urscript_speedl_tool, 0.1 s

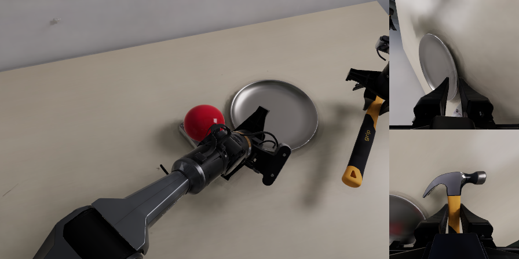R 392 644 459, 4 100 7, 89 0 -45, 24. L 128 690 397, 38 75 53, -45 66 -60, 21. Camera 710, 0 85 53, 100 0 0

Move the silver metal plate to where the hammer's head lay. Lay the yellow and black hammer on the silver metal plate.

speedl(in_tool([0.000, 0.000, 0.000, 0.00, 0.00, 0.00]), a=5) # right
rq_move(255) # right
speedl(in_tool([0.005, -0.004, -0.083, 0.04, -0.02, -0.43]), a=5) # left
rq_move(200) # left
